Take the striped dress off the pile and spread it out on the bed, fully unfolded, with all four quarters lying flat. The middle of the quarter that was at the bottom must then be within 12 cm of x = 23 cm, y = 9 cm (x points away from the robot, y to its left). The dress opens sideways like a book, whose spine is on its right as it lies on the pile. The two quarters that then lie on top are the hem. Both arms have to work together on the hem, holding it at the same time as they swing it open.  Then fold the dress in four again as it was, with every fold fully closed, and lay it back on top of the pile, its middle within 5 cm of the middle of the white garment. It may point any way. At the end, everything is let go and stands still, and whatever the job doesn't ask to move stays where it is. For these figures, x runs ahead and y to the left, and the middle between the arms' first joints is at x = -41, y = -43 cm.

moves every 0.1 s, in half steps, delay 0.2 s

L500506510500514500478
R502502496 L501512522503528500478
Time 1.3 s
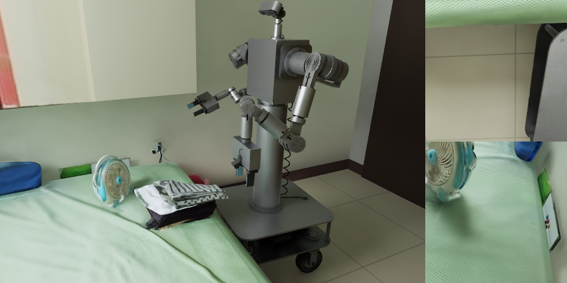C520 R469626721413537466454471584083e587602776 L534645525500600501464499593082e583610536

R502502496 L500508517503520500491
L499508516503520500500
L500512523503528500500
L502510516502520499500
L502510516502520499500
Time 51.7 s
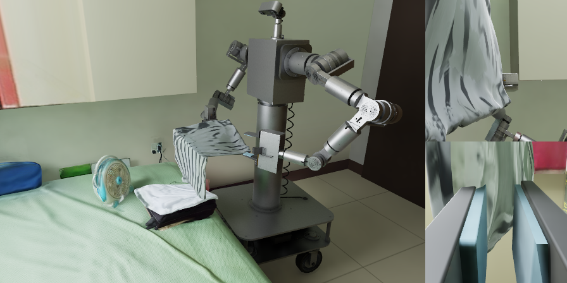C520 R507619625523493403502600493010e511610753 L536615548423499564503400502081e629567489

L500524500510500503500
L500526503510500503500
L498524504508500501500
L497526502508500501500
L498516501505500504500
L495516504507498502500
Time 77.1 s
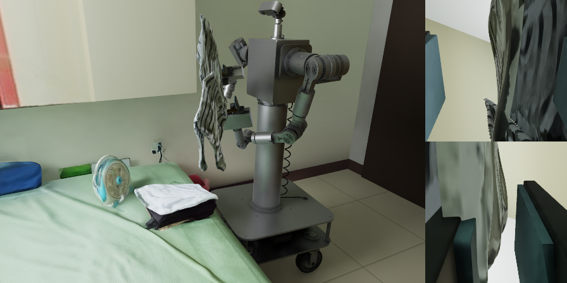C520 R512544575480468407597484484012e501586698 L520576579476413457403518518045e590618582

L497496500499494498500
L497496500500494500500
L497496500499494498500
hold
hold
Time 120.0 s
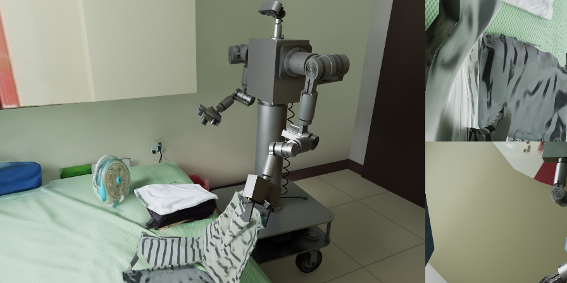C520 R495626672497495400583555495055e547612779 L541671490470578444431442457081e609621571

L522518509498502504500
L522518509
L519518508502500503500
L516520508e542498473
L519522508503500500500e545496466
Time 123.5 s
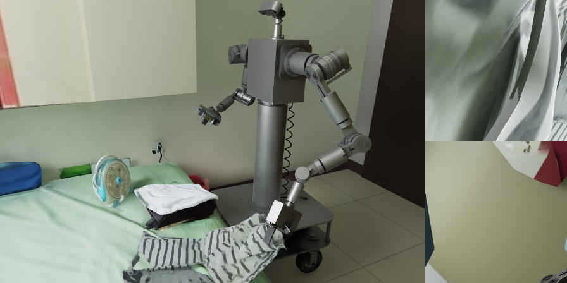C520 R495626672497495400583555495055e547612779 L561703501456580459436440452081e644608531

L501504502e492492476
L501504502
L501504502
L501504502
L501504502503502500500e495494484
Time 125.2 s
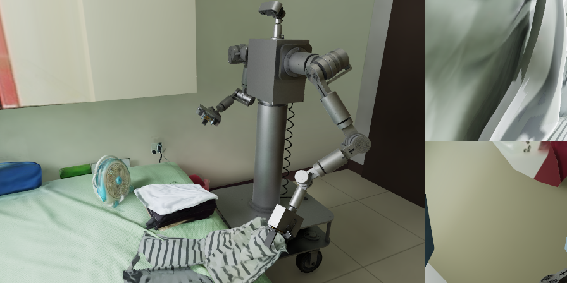C520 R495626672497495400583555495055e547612779 L563708502453579460436439453081e642608530

L512524503
L509524506500500503500
L505524506498502504500
L506526508500502503500
L506526508500502503500
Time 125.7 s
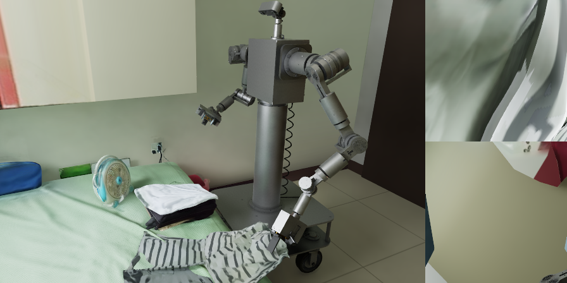C520 R495626672497495400583555495055e547612779 L565715503450577460438436455081e642612538

L505524506498502504500
L503524508
L503524508498500501500e477516540
L503524508
L503522508498502501500
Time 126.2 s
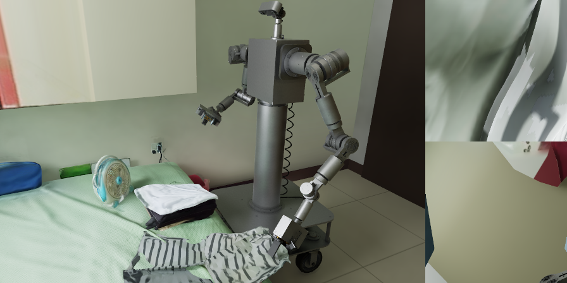C520 R495626672497495400583555495055e547612779 L567721505447575460439433457081e638616549

L501514504
L498514504
L498516504500500500500
L500516503
L500512500498500501500
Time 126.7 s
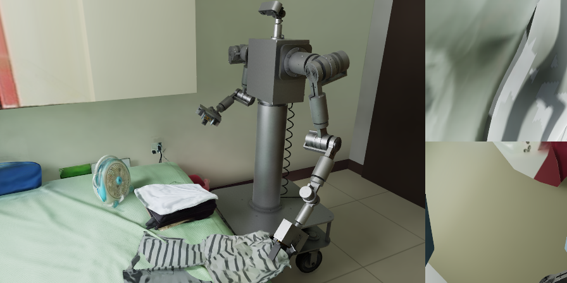C520 R495626672497495400583555495055e547612779 L568726506446574460438433459081e628620562

L497510500
L498510501
L500508500
L500508497
L502508499
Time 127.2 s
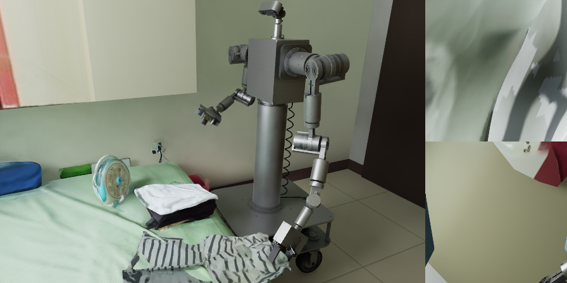C520 R495626672497495400583555495055e547612779 L568730507446574460438433460081e618620563

L500506500
L499506498500500497500
L499506498
L500506500
L499504498
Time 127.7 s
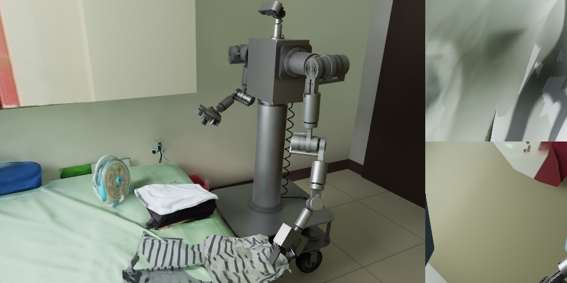C520 R495626672497495400583555495055e547612779 L568732507447575460437434460081e614620559

L499504498
L500504500
L502504499
L502504499
L500504497502500499500
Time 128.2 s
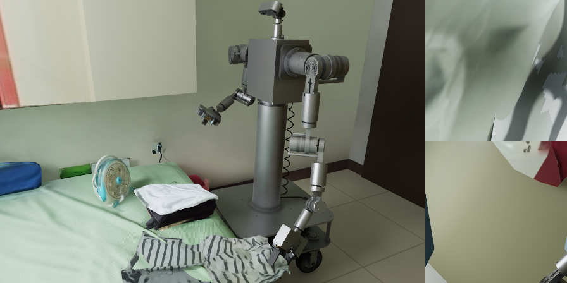C520 R495626672497495400583555495055e547612779 L568734507447575460437434460081e612620555

L499504498e496500495
L499504498500500497500e496500495
L500506500
L500504500
L500504500
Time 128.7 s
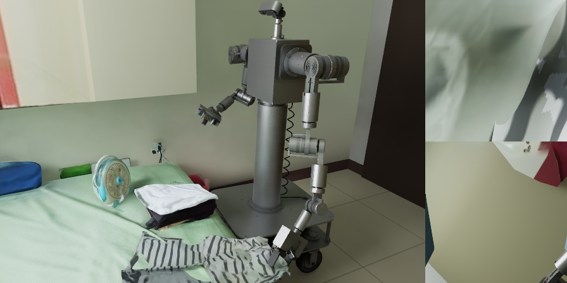C520 R495626672497495400583555495055e547612779 L568735507448576461436435459081e610619551

L500504500
hold
L500504500
L500504500
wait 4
L500504500
hold
L500504500
hold
hold
L501500502
L504502502
L504502502
L503502500
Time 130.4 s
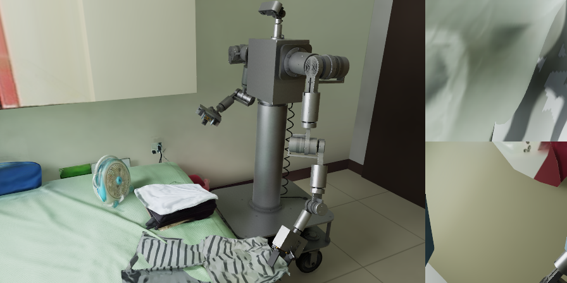C520 R495626672497495400583555495055e547612779 L568735507448576461436435459081e610619550

L504502502
L504502502
L504502502
hold
hold
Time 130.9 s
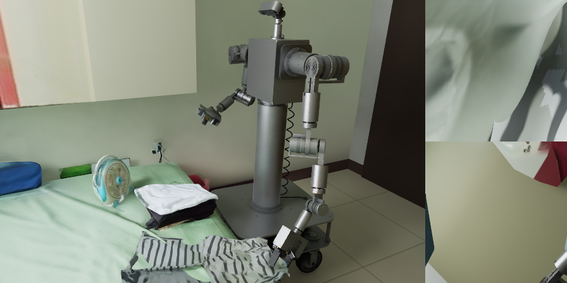C520 R495626672497495400583555495055e547612779 L569735507448576461436435459081e610619550

hold
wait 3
L500504500500500497500
L500506500502500496500
L497506500502500496500
L496506498502500496500
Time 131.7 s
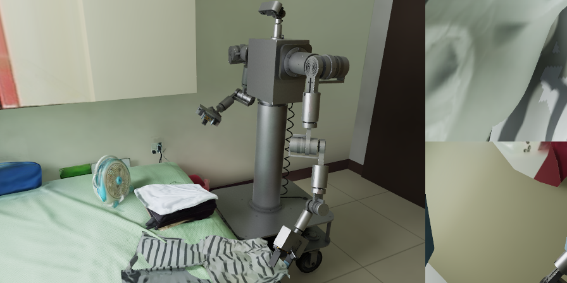C520 R495626672497495400583555495055e547612779 L570736507449577461435436459081e610619550

L497506500502502496500
L498504501
L498504501
L500504500502500499500
L499506498502500496500
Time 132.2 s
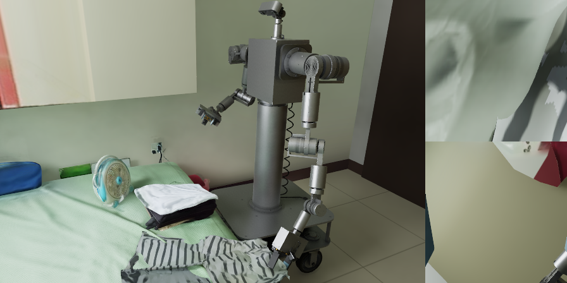C520 R495626672497495400583555495055e547612779 L569737507451579463432439459081e609618548

L497506500
L497506502502500499500
L498506501503500498500
L497506500500502497500
L497506500500500497500
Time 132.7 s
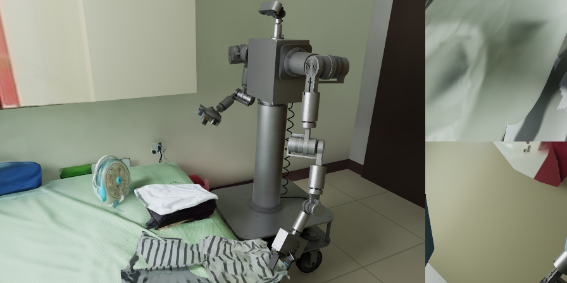C520 R495626672497495400583555495055e547612779 L569738508454582465431442457081e608618548

L498506501502500499500
L498506501
hold
hold
hold
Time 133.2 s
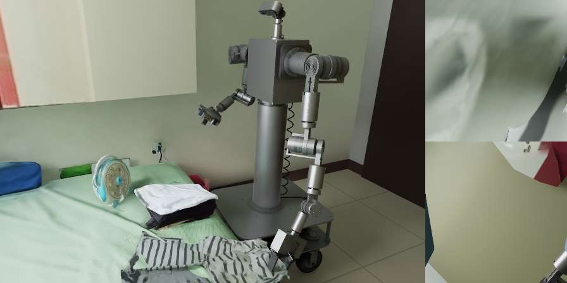C520 R495626672497495400583555495055e547612779 L569739508456583466429444457081e608618547

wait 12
L504496502
L508498504
L507500502
L501494502
L501494502e557510532
L501494502e557510532
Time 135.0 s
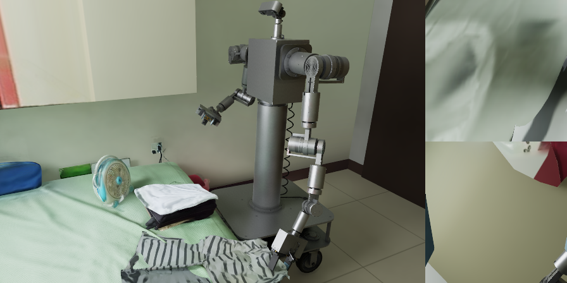C520 R495626672497495400583555495055e547612779 L570739508455582465429444457081e610619549

L498500517e522504519
L499500506
hold
hold
hold
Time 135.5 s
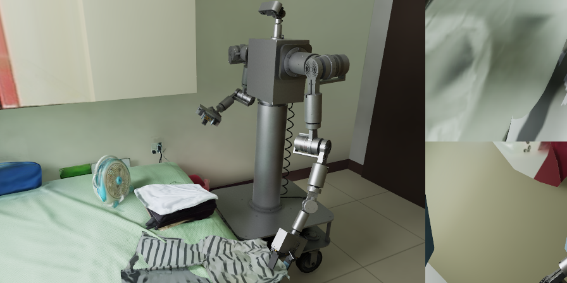C520 R495626672497495400583555495055e547612779 L570738508455583466429444457081e615620552

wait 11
L496498498500500503500
L492496496498500507500
L495484496496498511500
L499474496494496512500
L504482502496500508500
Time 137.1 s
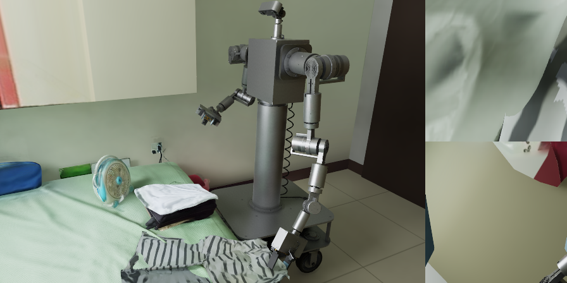C520 R495626672497495400583555495055e547612779 L569737508452580464431440458081e614620553

L504482502496500508500
L503476498494500509500
L504474499496498511500
L502482499496498508500
L502484499496498505500
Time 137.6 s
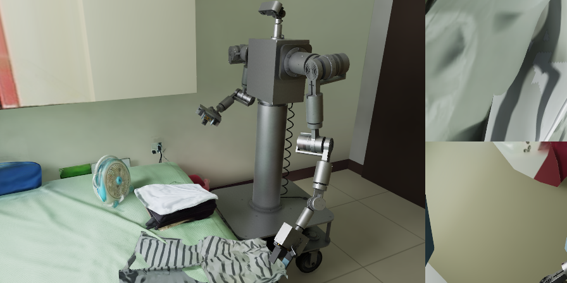C520 R495626672497495400583555495055e547612779 L569731507445574460438432460081e621620559

L500476497496498505500
L500472497496498505500
L502474499495498506500
L501486502
L499484498498498501500
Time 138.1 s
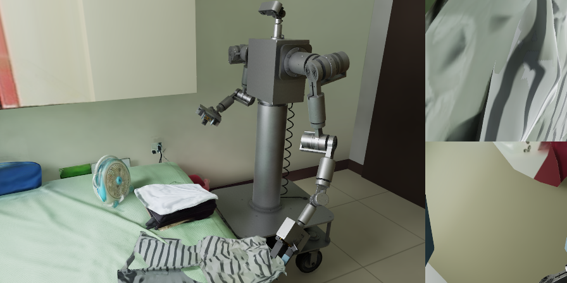C520 R495626672497495400583555495055e547612779 L569724506442568456443427462081e627620564

L496474495497498502500
L499474498497498502500
L498474497497496502500
L498474497497498502500
L498474497497498502500
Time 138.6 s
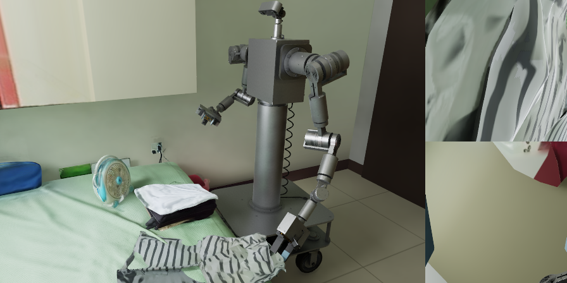C520 R495626672497495400583555495055e547612779 L568718505441565453446424463081e632619568

L499480498
L498482497498498501500
L496476495497496502500e514496509
L494474495
L494476495497498500500
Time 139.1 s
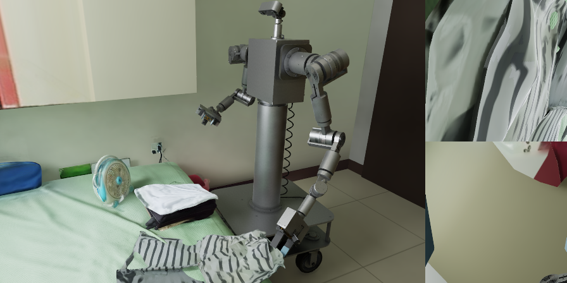C520 R495626672497495400583555495055e547612779 L568712504441563450448423464081e637617571

L494474495496498498500
L494474495497496500500
L494474495
L496484498497498500500
L500494500
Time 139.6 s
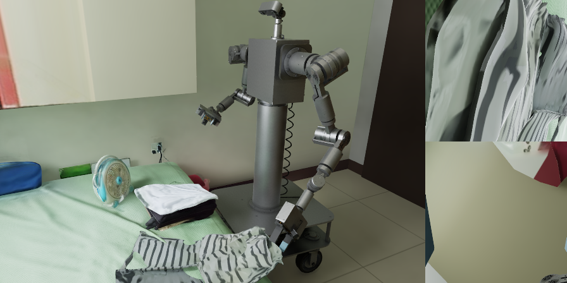C520 R495626672497495400583555495055e547612779 L566705503443562446449422464081e642616571

Le505500496
hold
hold
hold
hold
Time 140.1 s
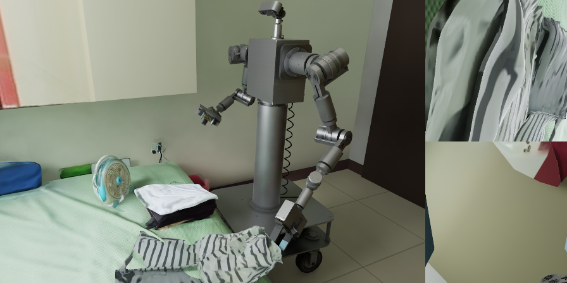C520 R495626672497495400583555495055e547612779 L566703503443561445450421464081e643616571

hold
hold
hold
L503496500495500514500
L504494502490500527500
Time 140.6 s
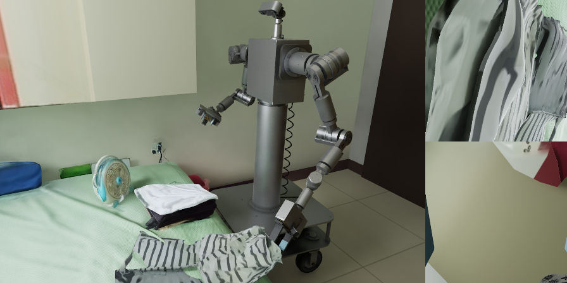C520 R495626672497495400583555495055e547612779 L566703503443561445450421464081e641616572

L510494500492494529500
L504490499492494529500
L503488498490496527500
L505488496490498527500
L495494494493498518500
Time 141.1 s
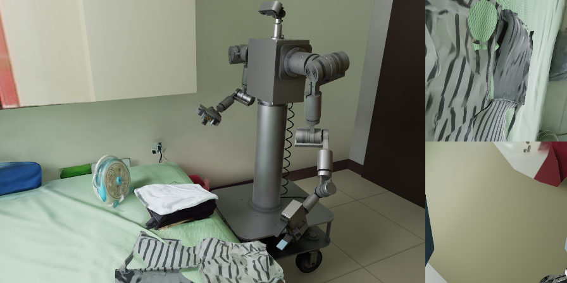C520 R495626672497495400583555495055e547612779 L566700503430540441470409473081e624618580

L489500488498498507500
L487502492499500506500
L488502494
L491502494
L490502497
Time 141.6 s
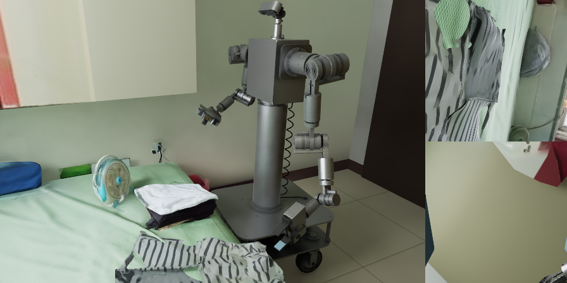C520 R495626672497495400583555495055e547612779 L565699502427529438482404476081e619620569

L490502497
L492500496
L492500496
L494502499
L494500499
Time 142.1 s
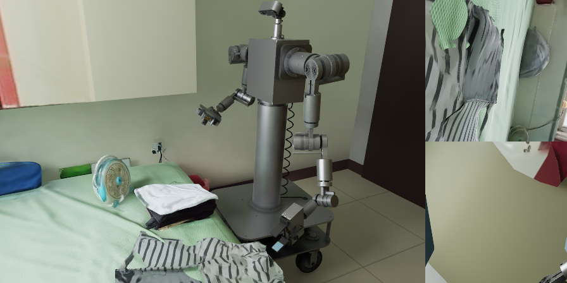C520 R495626672497495400583555495055e547612779 L562700501427529438483404476081e618620567

L493500498
L496500498
L496500498
L494500499500500497500
L494500499
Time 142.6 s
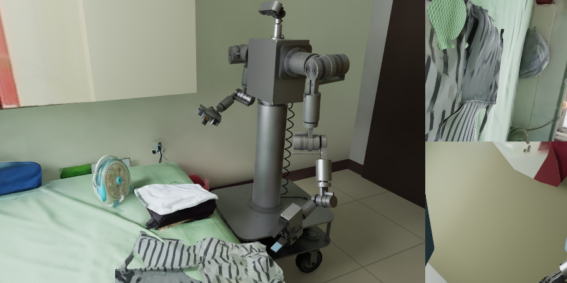C520 R495626672497495400583555495055e547612779 L561700500427529438483404476081e617620566

L493498500
hold
L497502500
L494502499
L494500499
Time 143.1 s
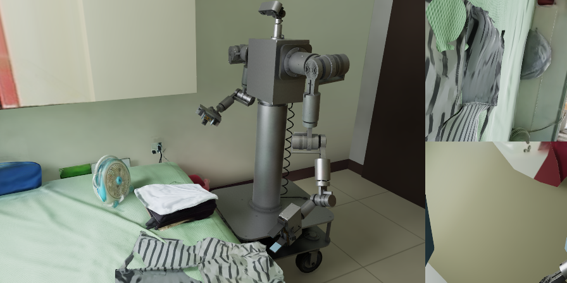C520 R495626672497495400583555495055e547612779 L560700500427530438481405476081e616620568

L496500498
L497500500
hold
hold
hold
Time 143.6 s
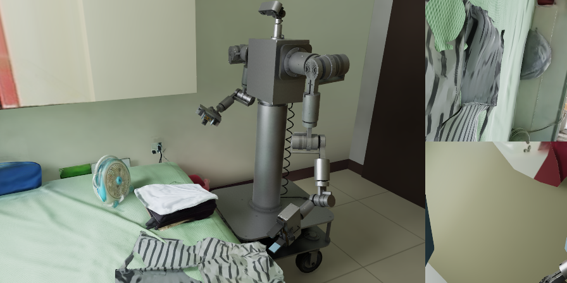C520 R495626672497495400583555495055e547612779 L559700499427530438482405476081e616620568

hold
L508508507504502492500
L516514511505504486500
L519514516505506486500
L519516516506504485500
L511508512501502492500
L510510510502504493500
L516518511506504488500
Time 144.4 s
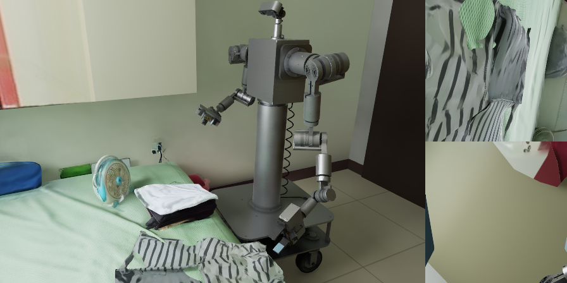C520 R495626672497495400583555495055e548612779 L563703502429540442470409473081e621619575

L518518514506504485500
L515516514505504486500
L515518514505506486500
L514522512505506486500
L513522510505504486500
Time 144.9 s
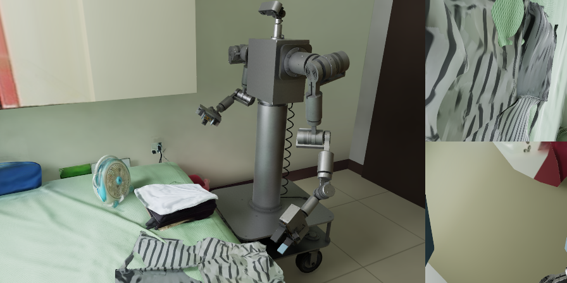C520 R495626672497495400583555495055e548612779 L567708505433551447458414470081e626619577

L512520509505504486500
L509520508505504486500
L506524505505502486500
L504526505503504488500
L504526505504504489500
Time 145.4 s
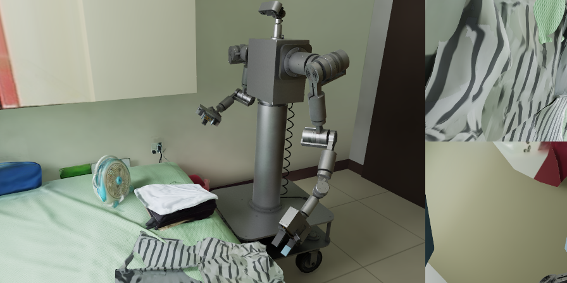C520 R495626672497495400583555495055e548612779 L570714508439563452446422467081e631618576

L504520505506502491500e523498468
L500520503504502492500e514500469
L501526502503502490500
L496524498503500490500
L497522500502500493500
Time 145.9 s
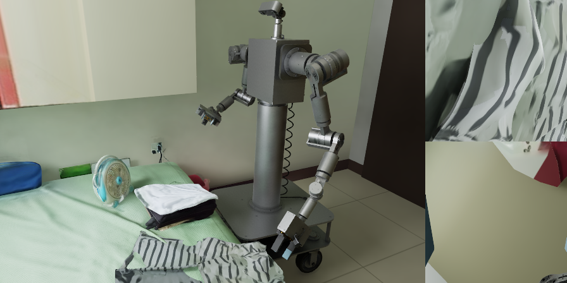C520 R495626672497495400583555495055e548612779 L571720508445570455438429465081e635618569

L497518500502502493500
L496516498502500493500
L497512500e489502488
L499512498500500497500
L496512498502500496500
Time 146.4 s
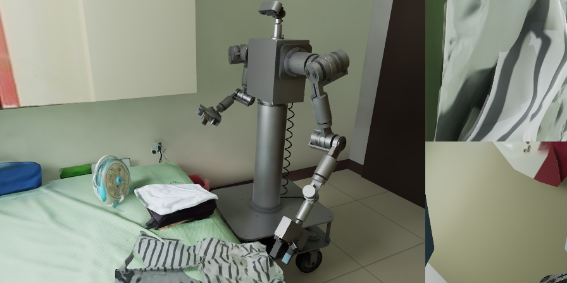C520 R495626672497495400583555495055e548612779 L570726508449575457434434464081e633619562

L496512498
L498510497500500497500
L497510500502498496500e495500484
L497510500
L497508500500502497500
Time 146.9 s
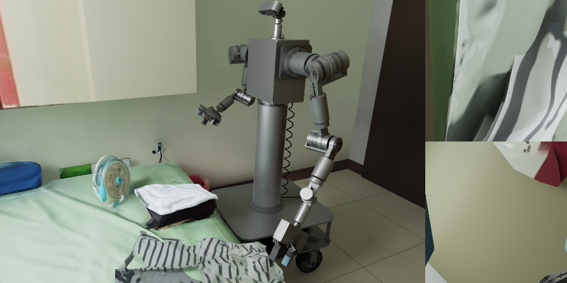C520 R495626672497495400583555495055e548612779 L570729508452577458432437463081e629620561

L497506500e496500488
L498506501502500499500
L498506501
L499504498500500497500
L499504498
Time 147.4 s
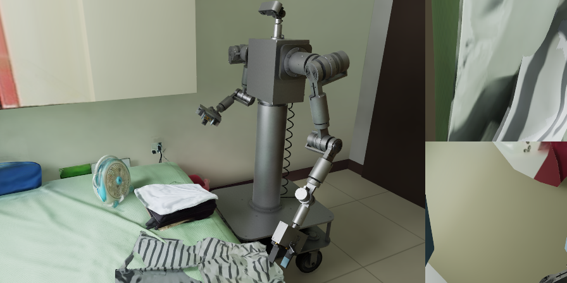C520 R495626672497495400583555495055e548612779 L569731508453578459430439462081e628620558

L498504501e486502508
L499504498
L496504498502500499500
L497504500
L502504499e490500503
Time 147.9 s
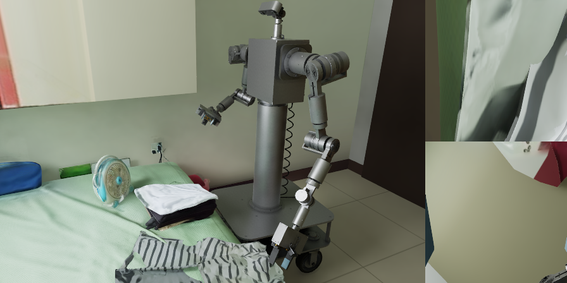C520 R495626672497495400583555495055e548612779 L569732507454579459430440462081e625620558

L499504498500500497500
L497504500
L500504500e488502507
L499504498e486502508
hold
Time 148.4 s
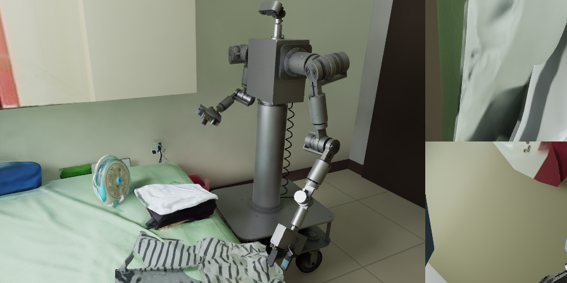C520 R495626672497495400583555495055e548612779 L569734507456580460428442463081e624620556

hold
hold
hold
L500500497
L499502496
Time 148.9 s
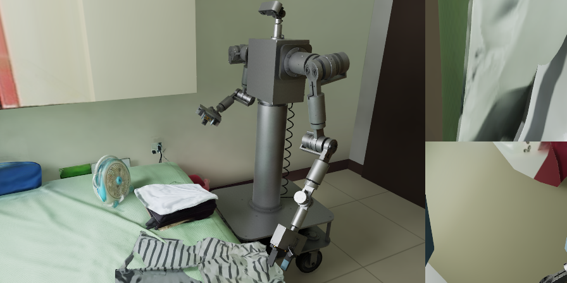C520 R495626672497495400583555495055e548612779 L569734507456580460428442462081e623620557

L498502494
L498500494e498500491
L498500494e501500492
hold
L501502494
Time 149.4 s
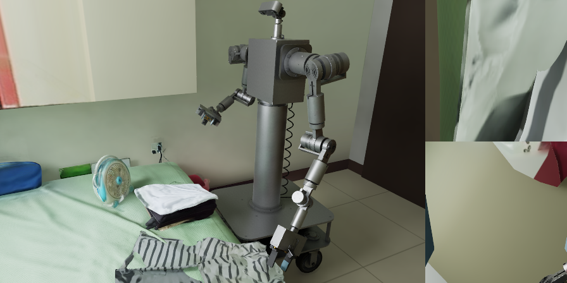C520 R495626672497495400583555495055e548612779 L569735506456580460429442461081e621620557

L499502496
L498500494
L499502496
L499502496
L496500495
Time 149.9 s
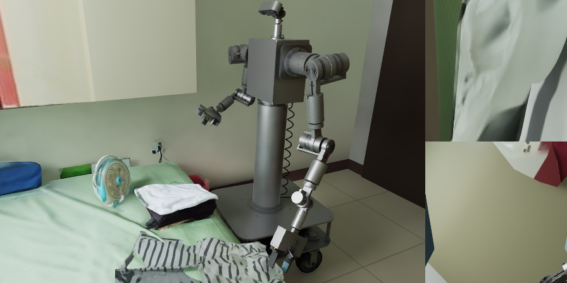C520 R495626672497495400583555495055e547612779 L569735505456580460428442462081e620620556

L498500494
hold
hold
Le490500503
Le490500503
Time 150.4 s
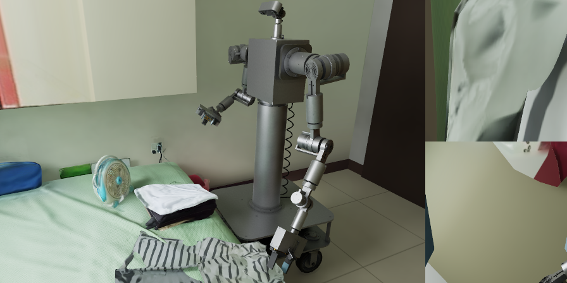C520 R495626672497495400583555495055e547612779 L568735504456580460428442462081e618620556

Le490500503
L499504498500498500500
L496506495
L494506495499500498500
L495506494
L495506496
L495506496500500500500
L495504496
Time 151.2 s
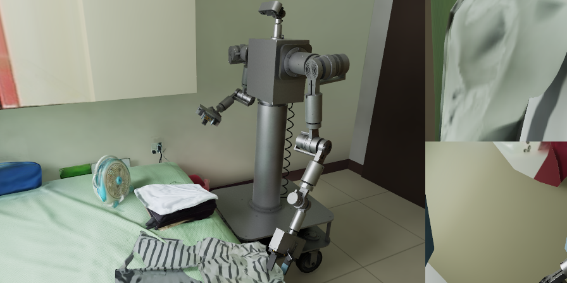C520 R495626672497495400583555495055e547612779 L567736503458581460428443460081e616620554

L498502497
L499502498
L496502498
L495500496
L495500496
